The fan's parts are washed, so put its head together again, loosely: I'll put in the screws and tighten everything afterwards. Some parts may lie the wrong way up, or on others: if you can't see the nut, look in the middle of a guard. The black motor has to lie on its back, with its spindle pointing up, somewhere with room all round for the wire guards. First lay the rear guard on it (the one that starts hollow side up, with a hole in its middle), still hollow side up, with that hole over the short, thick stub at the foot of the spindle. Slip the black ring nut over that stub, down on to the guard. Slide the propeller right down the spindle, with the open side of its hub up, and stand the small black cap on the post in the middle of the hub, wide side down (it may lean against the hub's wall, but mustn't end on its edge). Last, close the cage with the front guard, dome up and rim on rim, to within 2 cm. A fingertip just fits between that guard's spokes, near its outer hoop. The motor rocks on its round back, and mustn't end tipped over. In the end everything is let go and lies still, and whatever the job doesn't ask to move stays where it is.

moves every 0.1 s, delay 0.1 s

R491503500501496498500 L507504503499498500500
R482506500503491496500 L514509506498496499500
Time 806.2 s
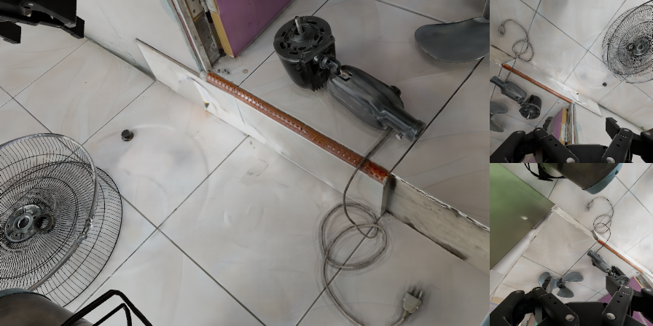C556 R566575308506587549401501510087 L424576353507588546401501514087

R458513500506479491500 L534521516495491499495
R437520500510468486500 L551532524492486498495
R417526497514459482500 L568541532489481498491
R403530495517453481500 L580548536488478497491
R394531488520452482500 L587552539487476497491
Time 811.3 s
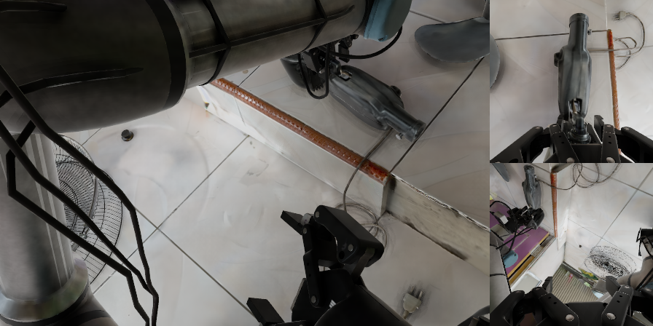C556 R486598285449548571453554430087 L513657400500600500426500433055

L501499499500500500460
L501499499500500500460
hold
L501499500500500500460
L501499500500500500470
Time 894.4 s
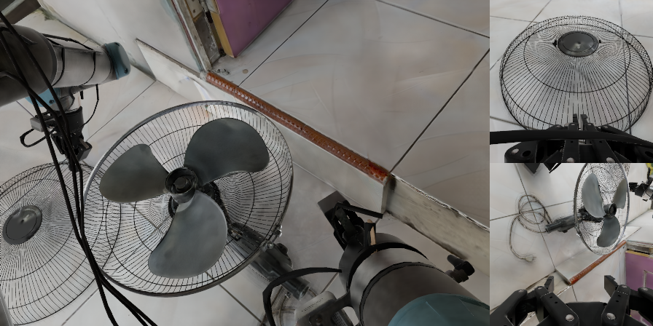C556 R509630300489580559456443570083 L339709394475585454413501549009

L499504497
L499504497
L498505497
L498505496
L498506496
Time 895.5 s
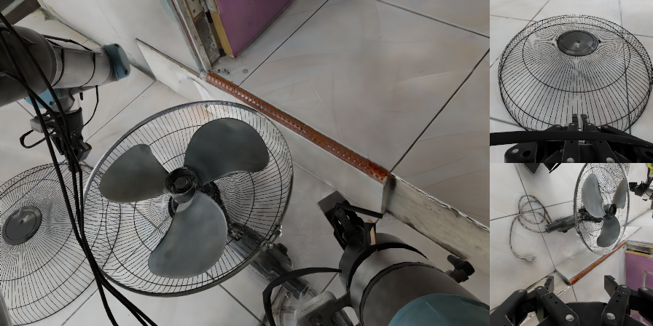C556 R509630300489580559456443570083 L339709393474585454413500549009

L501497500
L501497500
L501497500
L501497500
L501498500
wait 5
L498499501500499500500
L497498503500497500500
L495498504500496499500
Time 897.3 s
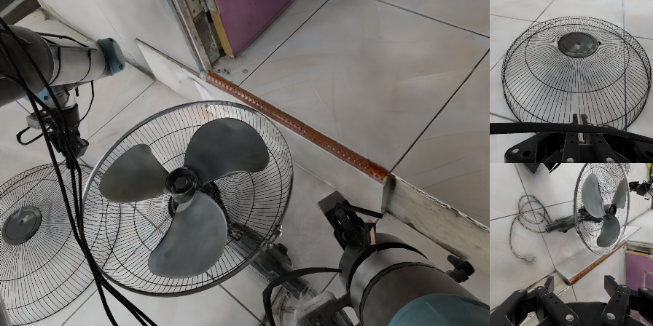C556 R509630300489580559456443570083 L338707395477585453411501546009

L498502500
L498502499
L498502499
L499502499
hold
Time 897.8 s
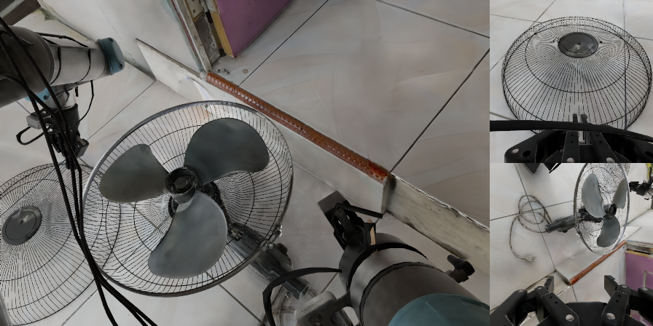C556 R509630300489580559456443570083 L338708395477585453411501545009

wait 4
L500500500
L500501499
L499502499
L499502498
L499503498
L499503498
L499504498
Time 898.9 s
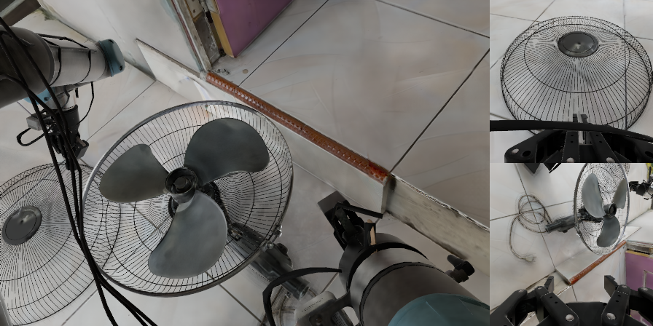C556 R509630300489580559456443570083 L337708394477585453411500545009

L499504498
L499504498
L499504497
L500500500
hold
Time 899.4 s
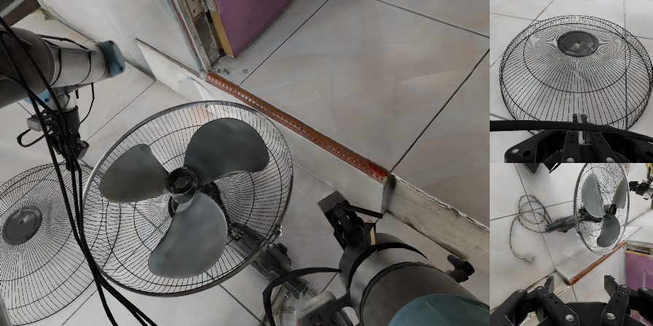C556 R509630300489580559456443570083 L337709394477585453411500545009

L500499500
L501498500
hold
hold
hold
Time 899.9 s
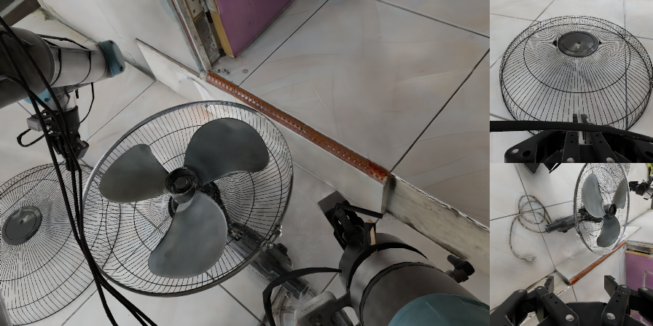C556 R509630300489580559456443570083 L337709394477585453411501545009

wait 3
L501498501
L501498501501501500500
L501497501
L501496500
L502497499501502500500
L502498499
L502499499
L501500498
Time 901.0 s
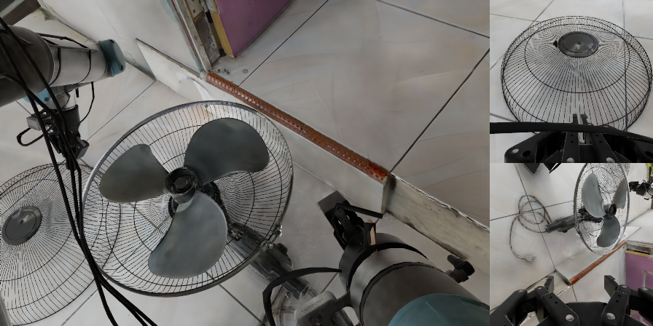C556 R509630300489580559456443570083 L338708394476585454411500546009

L500501498
L499502498
L499503498
L499503498
L498503498
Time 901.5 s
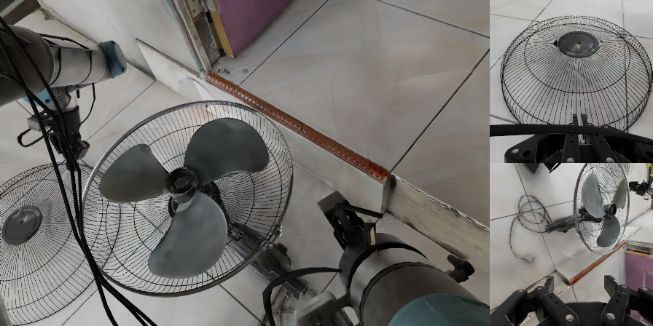C556 R509630300489580559456443570083 L338708394476586454412500547009

L498504498
L498504498
L498504498
L498505498
L498505497
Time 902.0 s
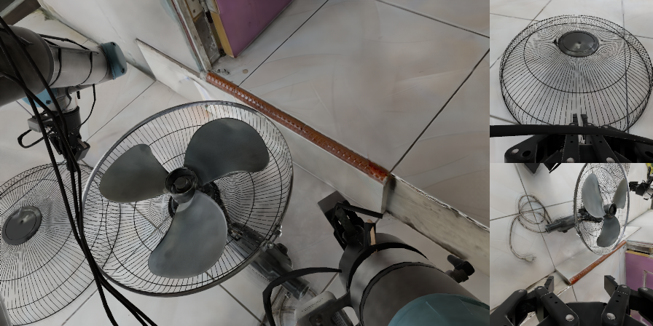C556 R509630300489580559456443570083 L338709394476586455412500547009

L498505497
L497506496
L497506496
L500500500
hold
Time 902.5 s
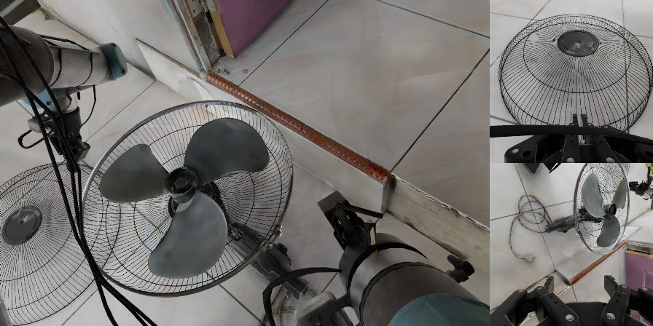C556 R509630300489580559456443570083 L338709394476586455412500547009

hold
hold
hold
hold
hold
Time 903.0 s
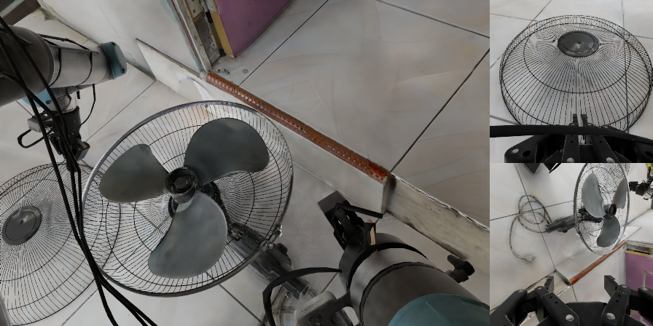C556 R509630300489580559456443570083 L338708394476586454412500547009

hold
hold
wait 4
L501497499501502500500
L501496497500503500500
L502495496500504500500
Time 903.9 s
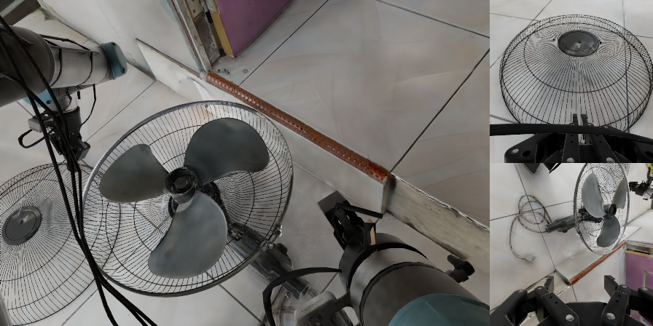C556 R509630300489580559456443570083 L338709394476586454412500547009

L503496496500504500500
L502496497500503500500
L502496499
L501496500
L500497501
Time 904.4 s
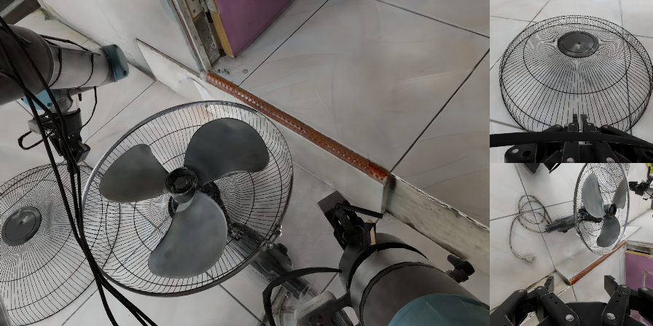C556 R509630300489580559456443570083 L339709392475585455413500549009

L500497501
L500497501
L500498501
hold
hold
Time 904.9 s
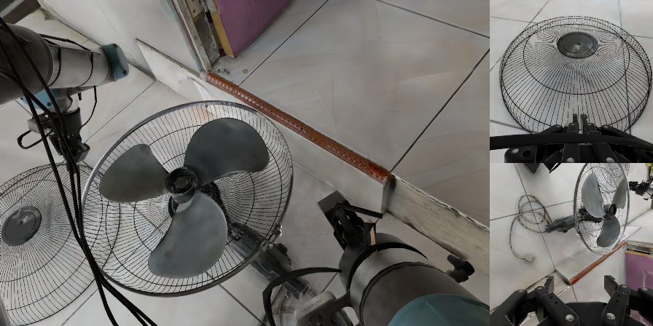C556 R509630300489580559456443570083 L339708392474586455413500550009

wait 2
L500501500
L500502499
L500503499
L499503498
L499504498
L499505497
L499505497
L499506497
L498506497
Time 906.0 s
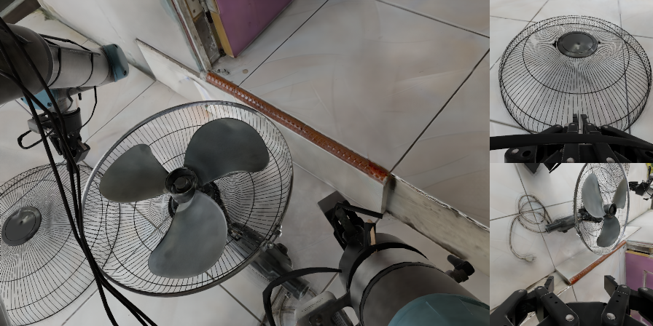C556 R509630300489580559456443570083 L339708392474586456413500550009

L498506496
L498506496
L498506496
L498506496
L498506495
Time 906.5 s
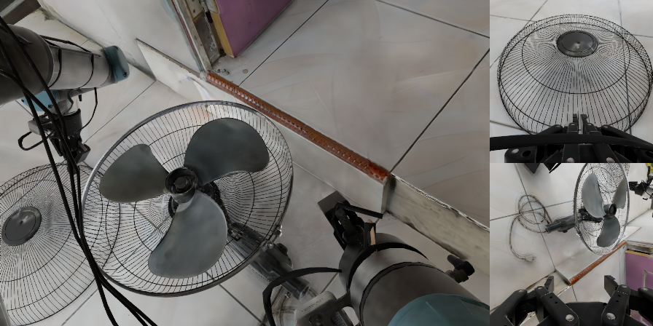C556 R509630300489580559456443570083 L339709392474586456414500550009

L498507495
L498508495
L500500500500500500500
hold
hold
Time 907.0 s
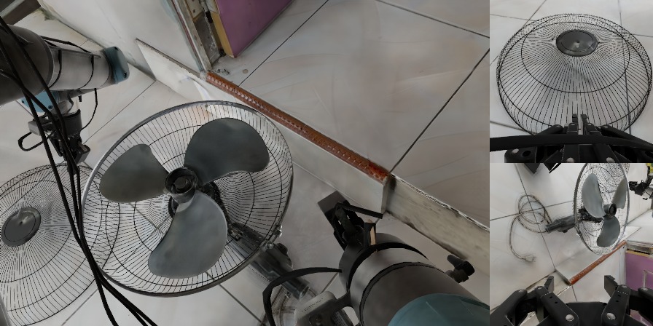C556 R509630300489580559456443570083 L338709392474586456414499550009

L501498500
L501497500
L501498500
L501498500
L500498501
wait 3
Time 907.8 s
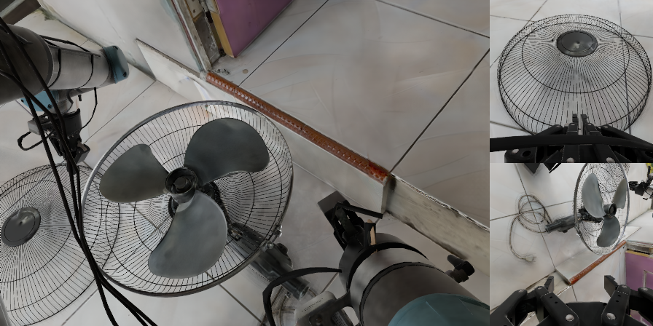C556 R509630300489580559456443570083 L338708392474586456414500550009

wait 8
L498499499499498500500
L496497499498496499500
L494497500498495499500
L493499501498494500500
L495501500499496500500
L496501500499497500500
L498502500
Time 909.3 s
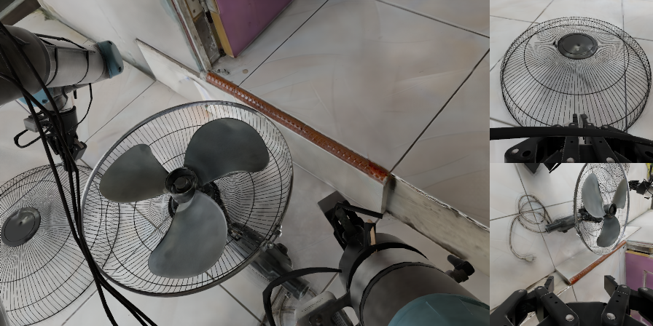C556 R509630300489580559456443570083 L337707393476585454411500546009

L499502499
L500502499
L500502499
hold
hold
hold
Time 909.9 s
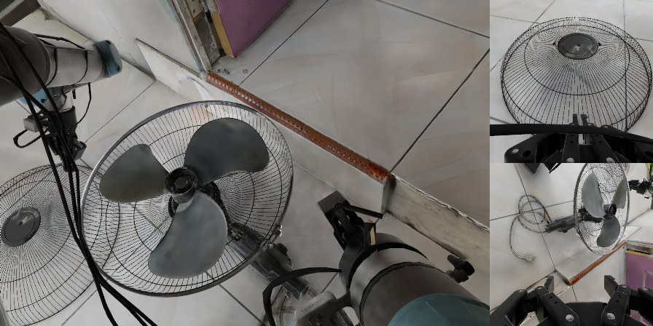C556 R509630300489580559456443570083 L336707393477585453411501545009

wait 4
L500500500
L499501499
L499502499
L499502499
L499503498
L499503498
L499503498
L499503498
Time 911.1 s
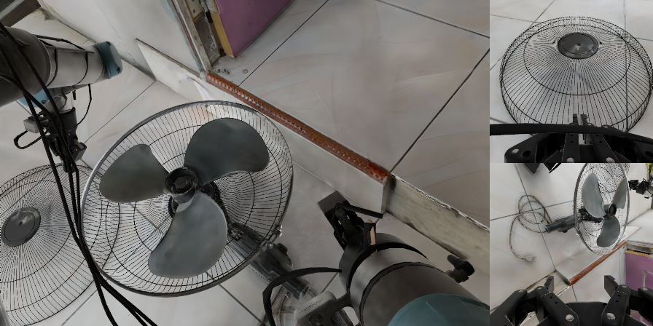C556 R509630300489580559456443570083 L336708392477585453411501545009

L499504498
L499504498
L499504497
L500500500
hold
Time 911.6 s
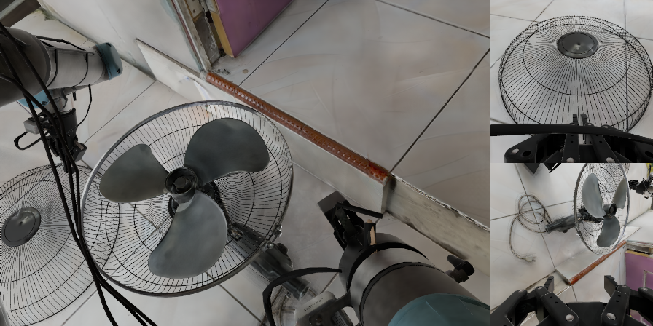C556 R509630300489580559456443570083 L336709392477585453411501545009

hold
L501498500
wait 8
L504497501501502500500
L507495501501504500500
L509496499501506500500
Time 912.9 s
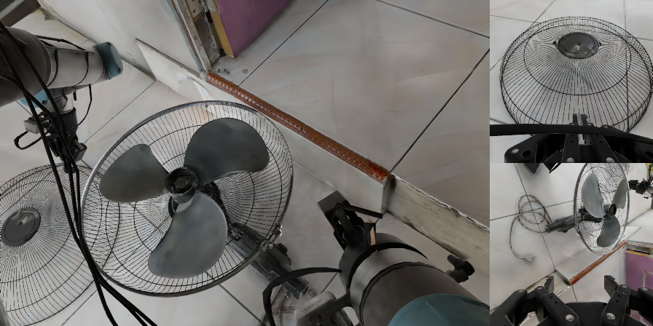C556 R509630300489580559456443570083 L337708392477585453411501545009

L510496497501508500500
L508498497501506500500
L505499497500505500500
L503499498
hold
